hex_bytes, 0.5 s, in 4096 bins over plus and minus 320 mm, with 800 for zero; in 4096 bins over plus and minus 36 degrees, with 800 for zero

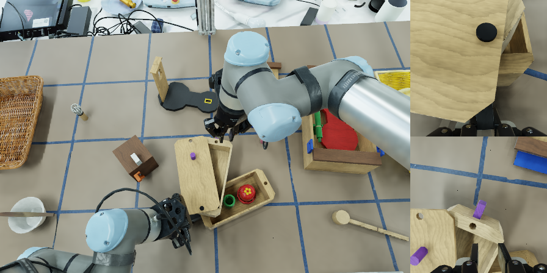R 30 668 300, -10 99 -11, 98 12 18, 26. L -85 796 95, 42 89 16, 35 0 -94, 18. Camera 817, -4 91 41, 100 4 0

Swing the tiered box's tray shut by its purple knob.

8A27C2826797798AE2B4E800800800800800800FFF
